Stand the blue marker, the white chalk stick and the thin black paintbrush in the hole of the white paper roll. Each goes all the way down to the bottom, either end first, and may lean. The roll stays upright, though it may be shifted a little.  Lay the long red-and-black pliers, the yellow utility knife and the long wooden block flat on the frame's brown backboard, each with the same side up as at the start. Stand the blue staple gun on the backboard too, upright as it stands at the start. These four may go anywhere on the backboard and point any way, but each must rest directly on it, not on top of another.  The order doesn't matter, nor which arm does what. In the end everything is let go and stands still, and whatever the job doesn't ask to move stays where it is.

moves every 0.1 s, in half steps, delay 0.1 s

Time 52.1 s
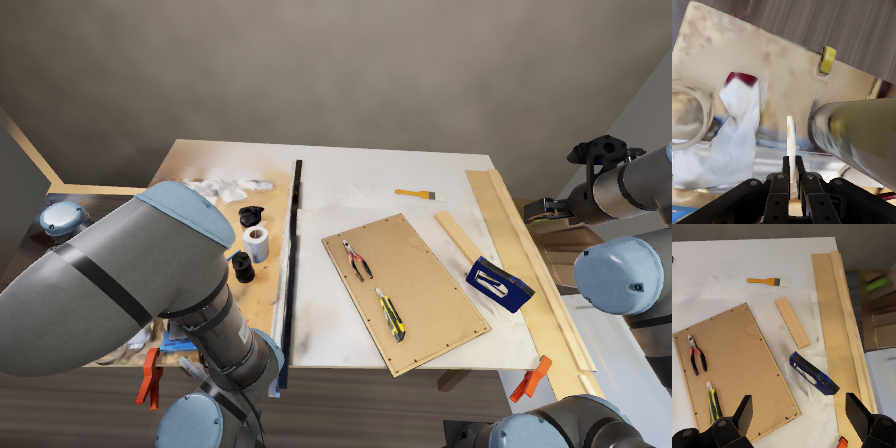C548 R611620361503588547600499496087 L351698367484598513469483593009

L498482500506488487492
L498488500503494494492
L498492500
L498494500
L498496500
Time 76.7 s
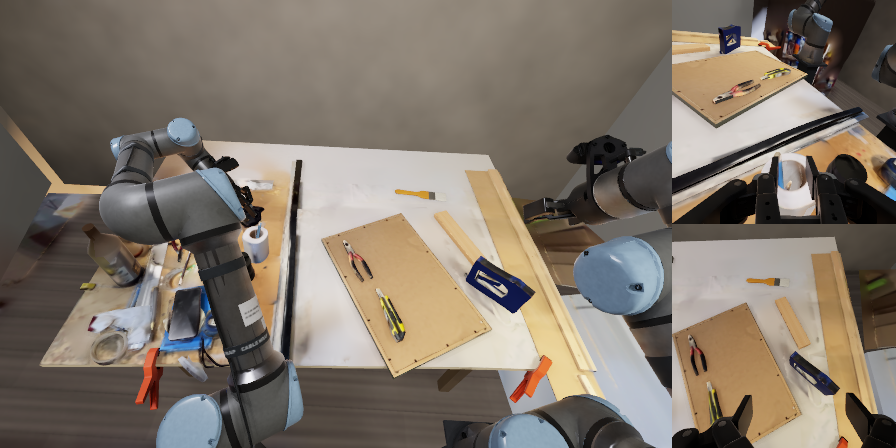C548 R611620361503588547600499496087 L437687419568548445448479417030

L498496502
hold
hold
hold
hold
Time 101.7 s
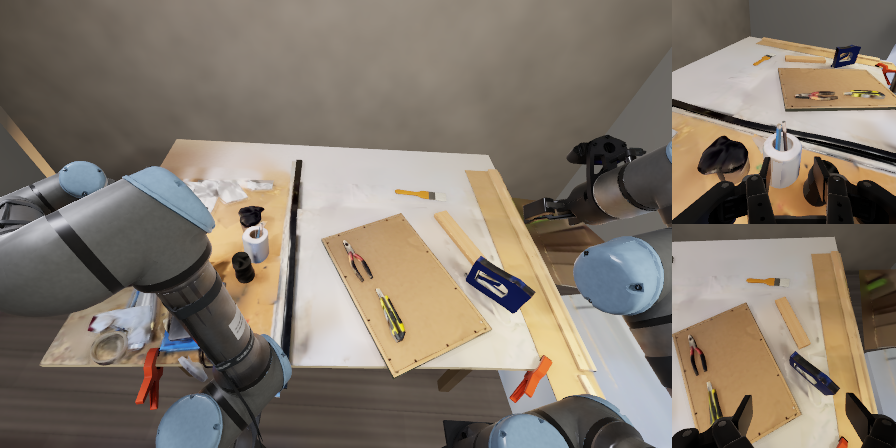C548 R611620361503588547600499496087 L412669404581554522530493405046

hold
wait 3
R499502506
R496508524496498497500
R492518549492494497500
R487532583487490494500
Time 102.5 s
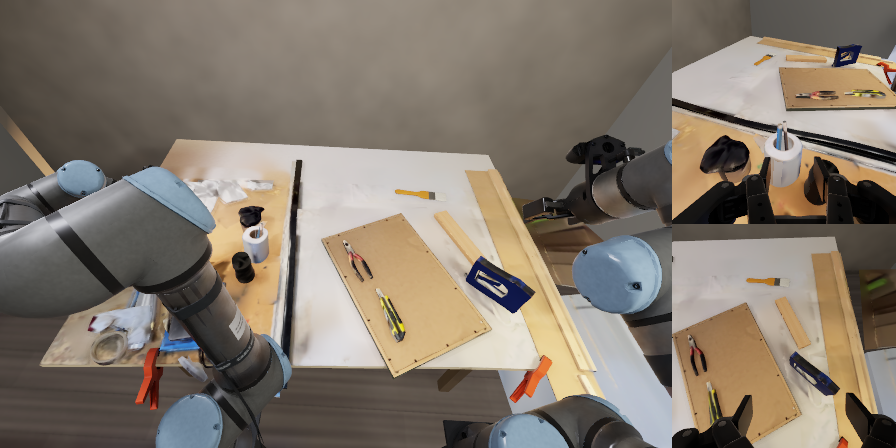C548 R611620362503588547600498496087 L411669404581554522530493405046

R484550615481486491500
R483574647477482490500
R485604674471480489500
R490634695469476489500
R496668708465474490500
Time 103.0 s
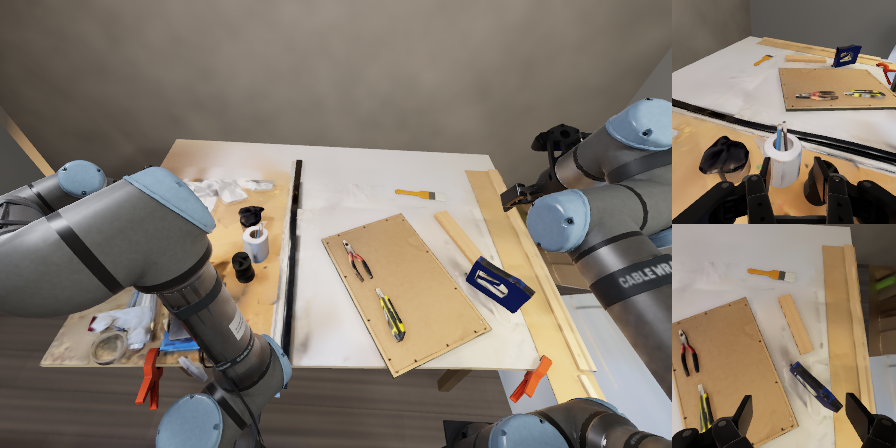C548 R609629380504592538600494504087 L412669404581554522530493405046

R499640662473480494500
R507664663472480496500
R513692662470478495500
R513658625478482499500
R518690630474480498500
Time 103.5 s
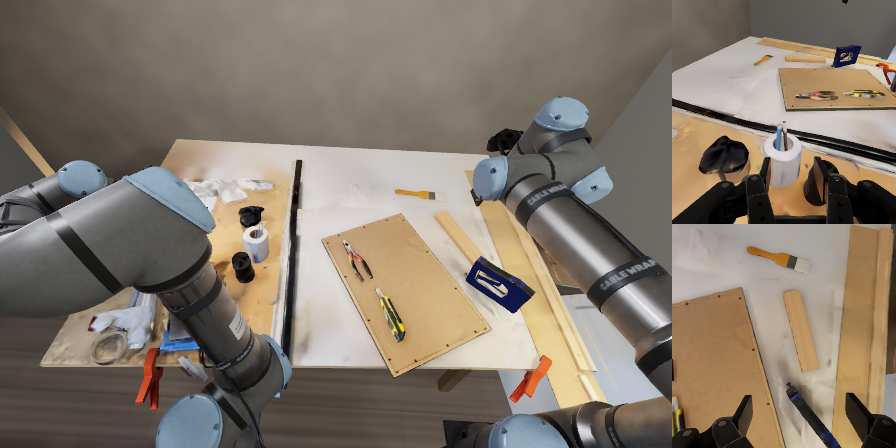C548 R609652406504597524598492517087 L412669404581554522530493405046

R525714625474480500500
R521674596480484501500
R528698595478482501500
R531710586477482503500
R534724578477482503500
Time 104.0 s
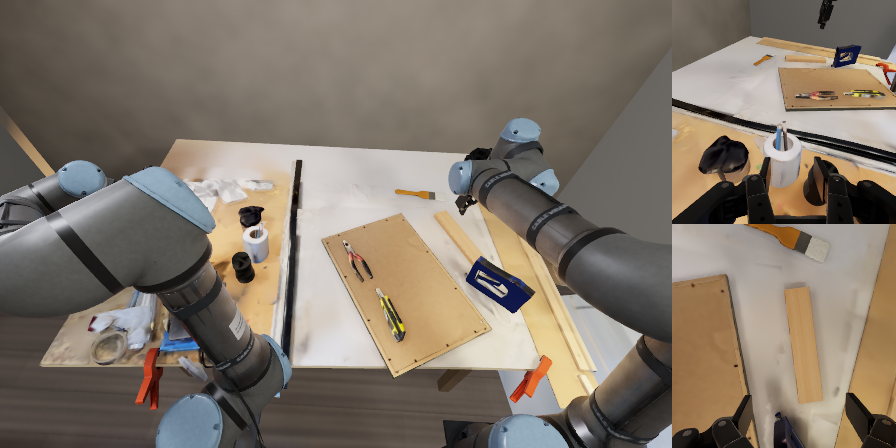C548 R612681424503599512596494527087 L412669404581554522530493405046

R534720566477484505500
R531694549481486505500
R525648534485490504500
R517598521491494503500
R510558512496496501500
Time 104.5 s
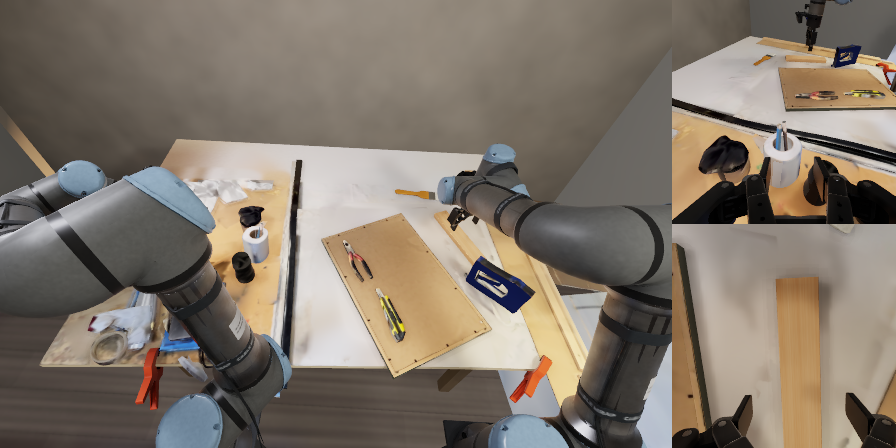C548 R616710433501600501594499535087 L412669404581554522530493405046

R505530505
R504514503
R502506502
R500504500
hold
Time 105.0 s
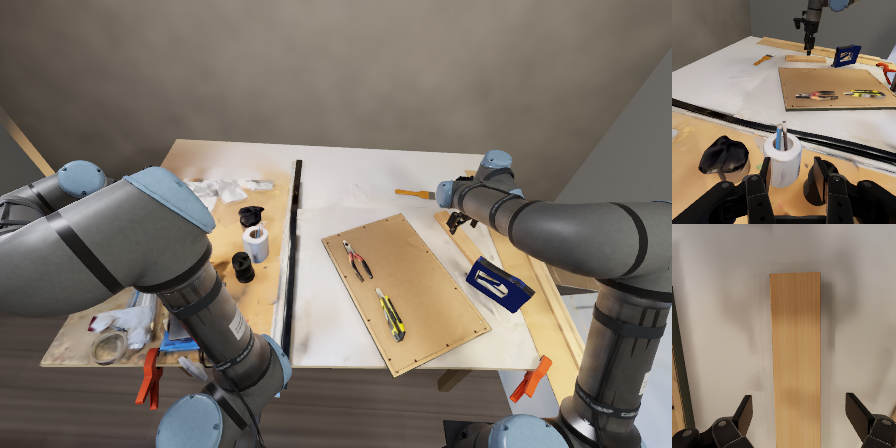C548 R617715434500600500593500536087 L412669404581554522530493405046

hold
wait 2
R500512500500500500494
R500524500500500500494
R500534500500500500494
R502540498
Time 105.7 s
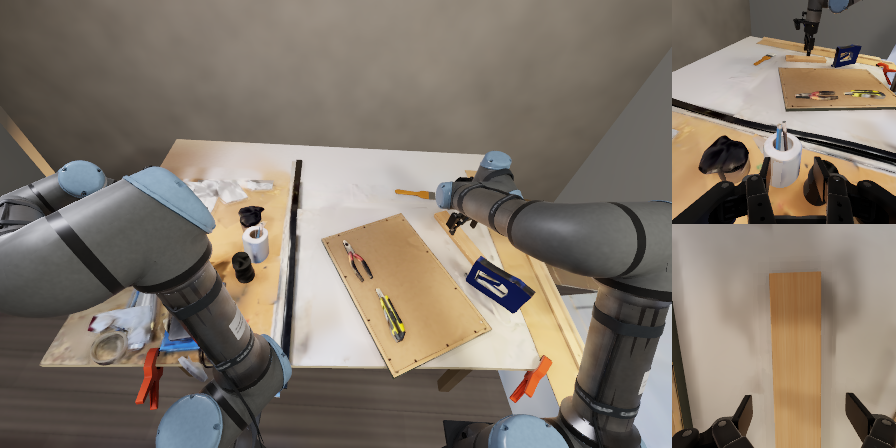C548 R617717434500600500593500536086 L412669404581554522530493405046

R502540498
R502532498
R500526498
R500520500
R500512500500500500460
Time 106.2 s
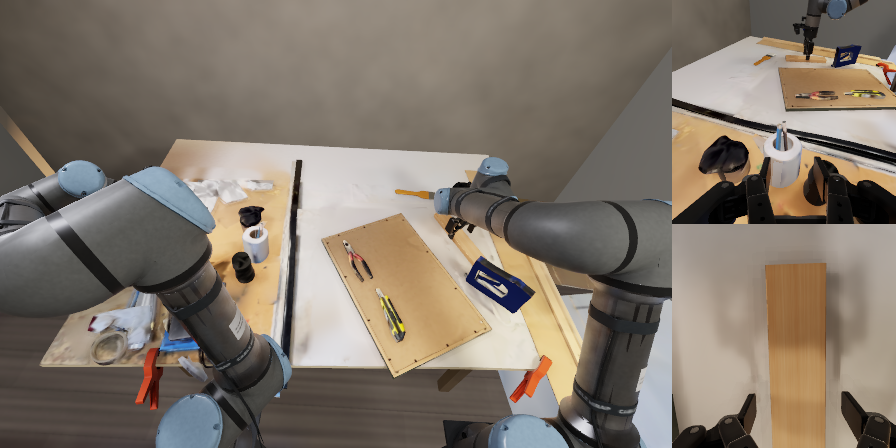C548 R618722434500600500593500536081 L412669404581554522530493405046

R500508500500500500460
R500504500500500500460
hold
R500502500498500500460
R500500500498500500460
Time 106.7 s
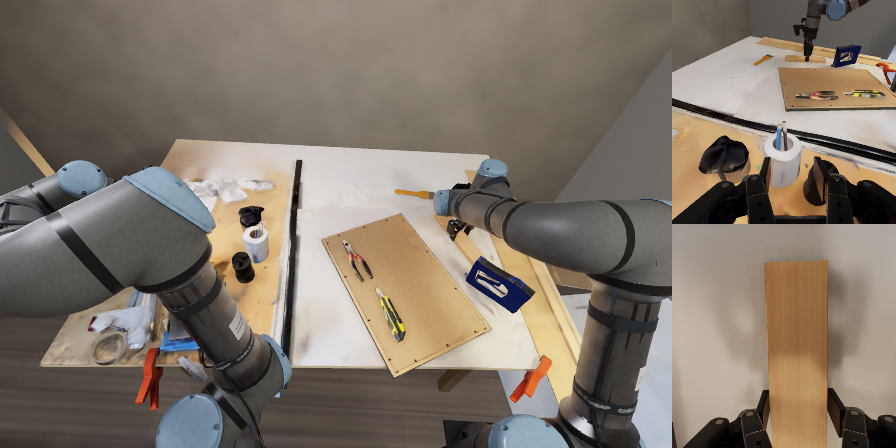C548 R618723434500600500593500536055 L412669404581554522530493405046

R500500500498500500460
R500500500500500500460
R500500500500500500460
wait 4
R500488498
R500476498
R500464498
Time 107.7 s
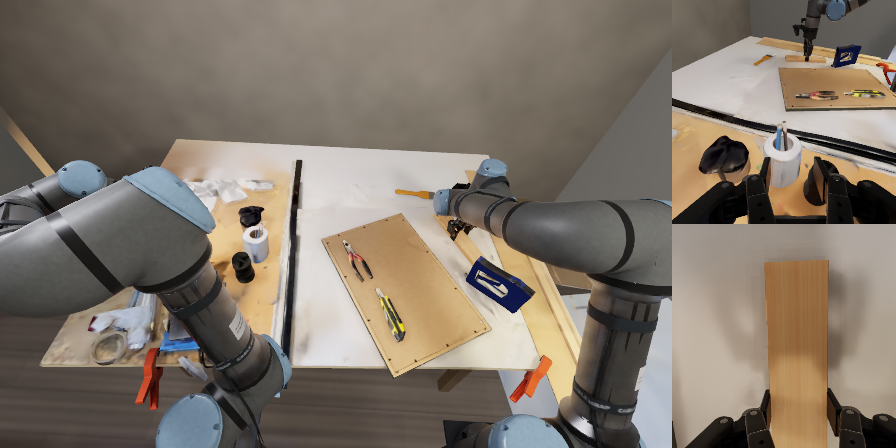C548 R618723434500600499593500536052 L412669404581554522530493405046

R500454500
R500448502
R500448502
R500458502
R499470504
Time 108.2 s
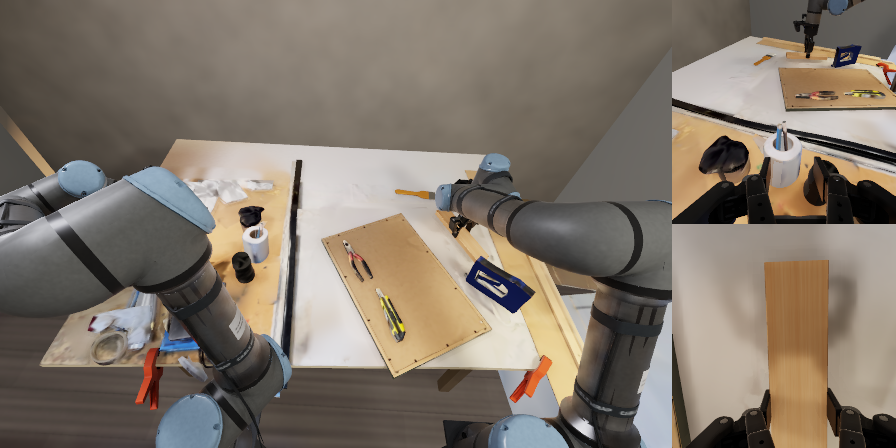C548 R618718433500600499593500536052 L412669404581554522530493405046

R499480504
R499486504
R500490502
R500492502
R500492502
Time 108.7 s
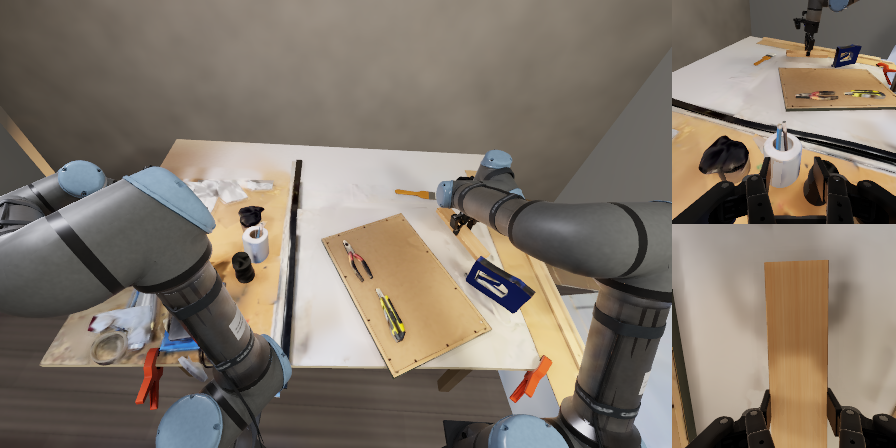C548 R618715434500600499593500536052 L412669404581554522530493405046

R500496502
hold
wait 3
R469502493
R391502471500498500490
R298504434500494500490
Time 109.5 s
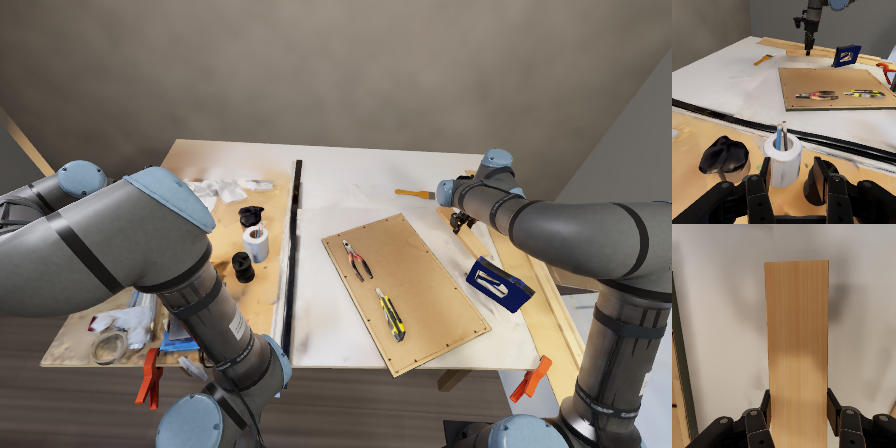C548 R616715434500600500593500536052 L412669404581554522530493405046

R223506392500492500490
R264506402500492500490
R267508385500492500490
R316508396500494500490
R371506421
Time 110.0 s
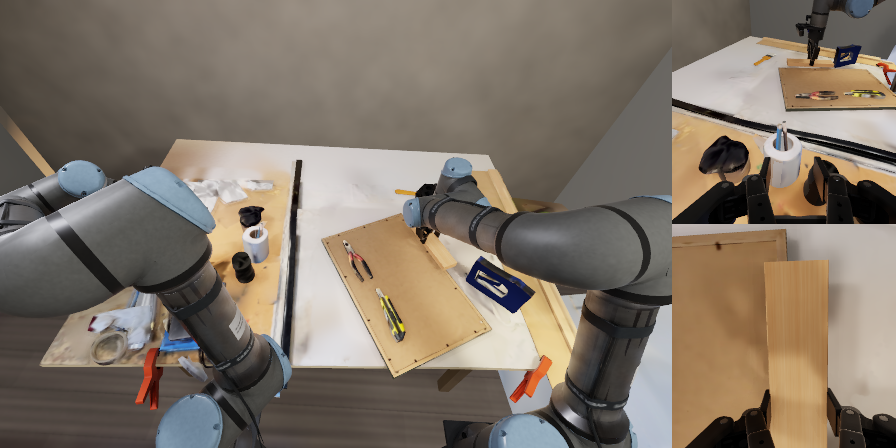C548 R583715421500600500592500539052 L412669404581554522530493405046

R419504447
R456502469
R480502485
R493502493
hold
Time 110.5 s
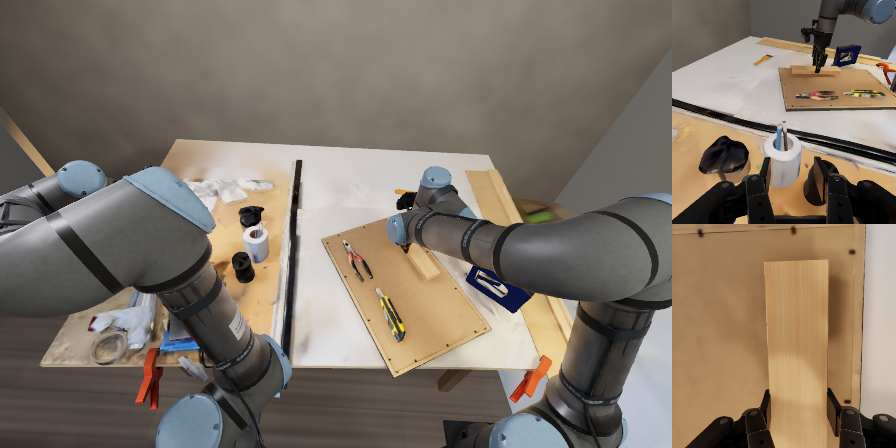C548 R569716413500600500591500541052 L412669404581554522530493405046

R506500503
R507500505
R507500505
R507500505
R505500505
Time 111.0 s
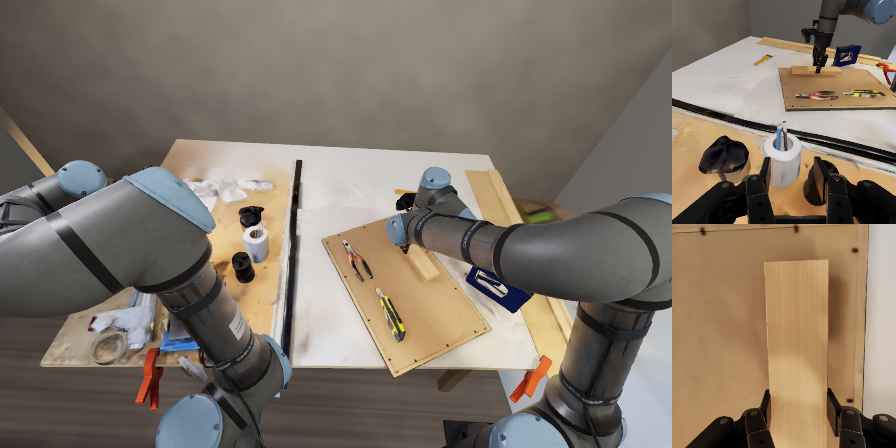C548 R569716413500600500591500541052 L412669404581554522530493405046

hold
hold
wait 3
R498508498
R498516498
R498518498
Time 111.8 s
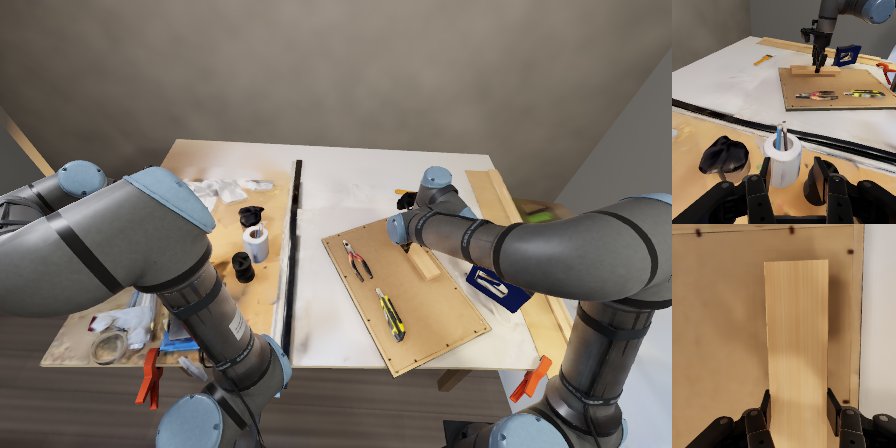C548 R570716413500600500591500541052 L412669404581554522530493405046

R498518498
R498516500
R498512500500500500517
R500508500500500500517
R500504500500500500517
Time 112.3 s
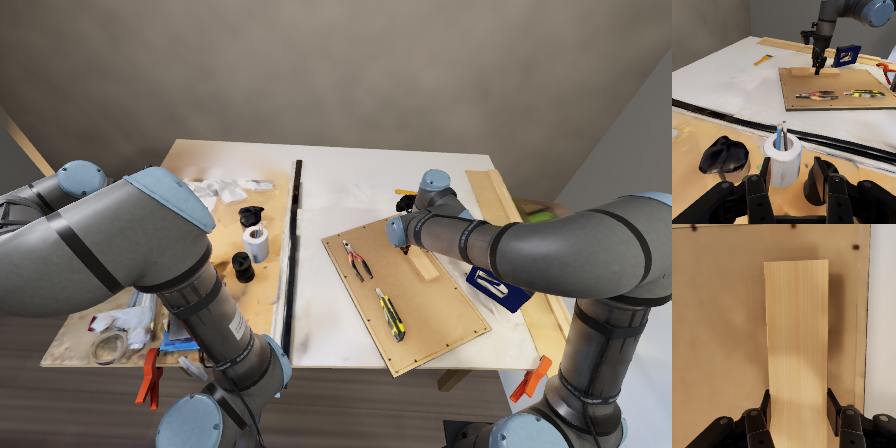C548 R570718413500600500591500541052 L412669404581554522530493405046

R500502500500500500517
R500502498500500500517
hold
hold
hold
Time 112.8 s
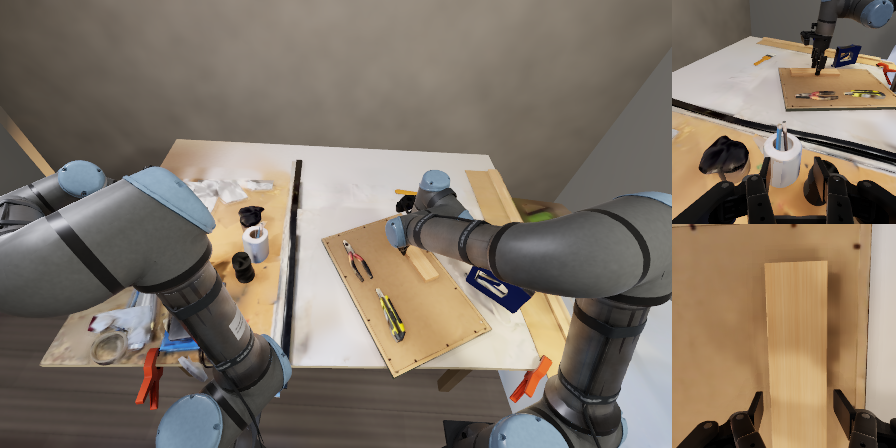C548 R570719413500600500591500541069 L412669404581554522530493405046

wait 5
R500486502
R500474502
R500462502
R500464502
R500462502
R500460502
R500468502
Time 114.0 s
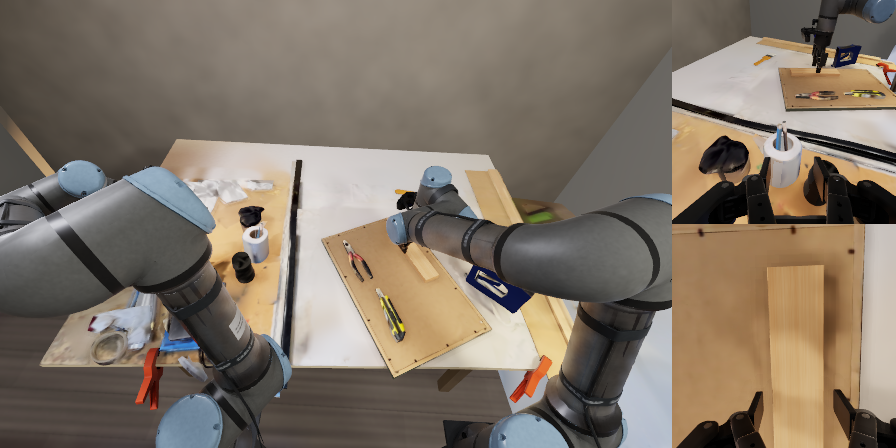C548 R570715413500600500591500541069 L412669404581554522530493405046

R500476500
R500486500
R500492500
R500494502
R500496502
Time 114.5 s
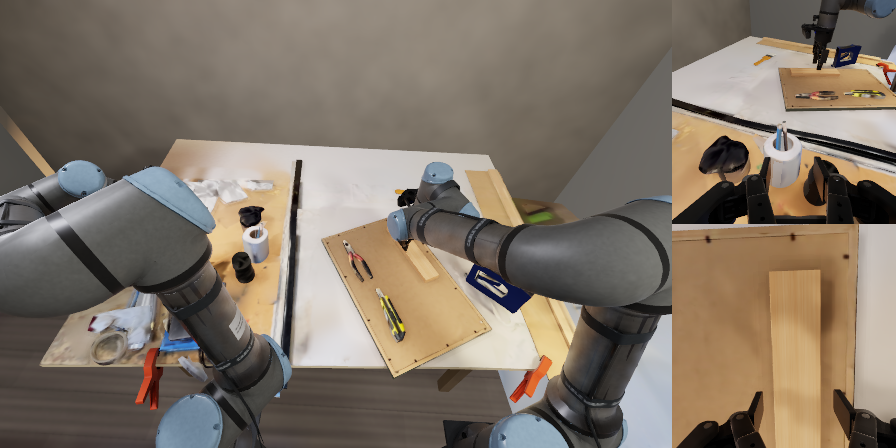C548 R570712413500600500591500541069 L412669404581554522530493405046

hold
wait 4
R510498498
R536488489500494500500
R574474479500488500500
R620458460500480500500
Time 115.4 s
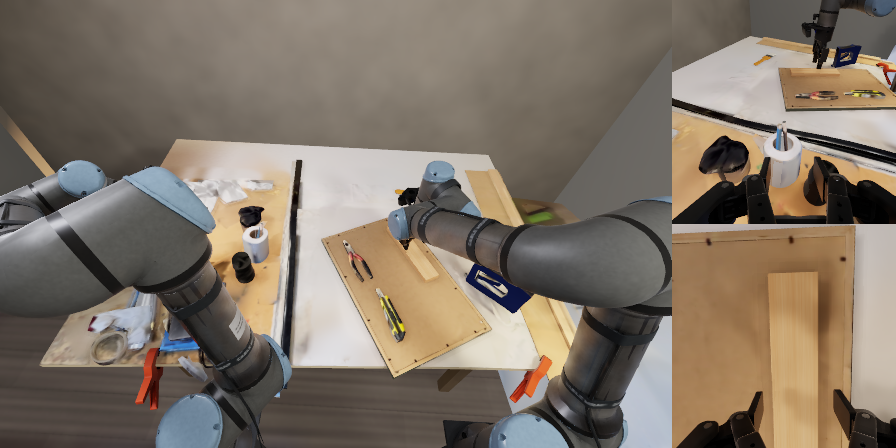C548 R571710413500600500591500541069 L412669404581554522530493405046

R659444442500472500500
R691434420500466500500
R710430399500462500500
R717430382498460500500
R711432369498460500500
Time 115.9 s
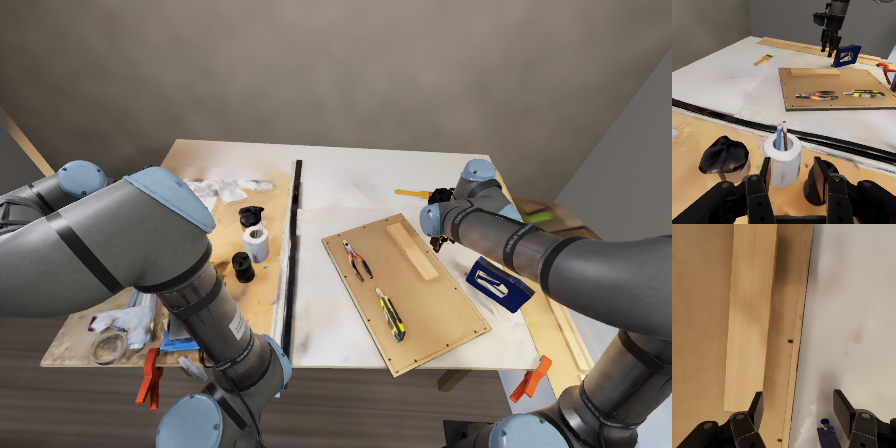C548 R595702404500600500584500554069 L412669404581554522530493405046

R693440364498460500500
R669448366500464500500
R636460382500470500500
R599472408500478500500
R562484437500486500500
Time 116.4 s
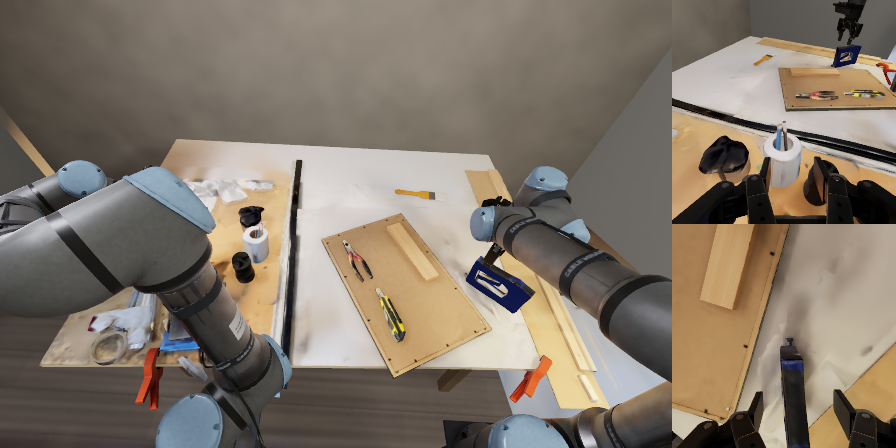C548 R623693385500600500572500569069 L412669404581554522530493405046

R536492463500492500500
R520496479
R510500489
R505500495
R503502496
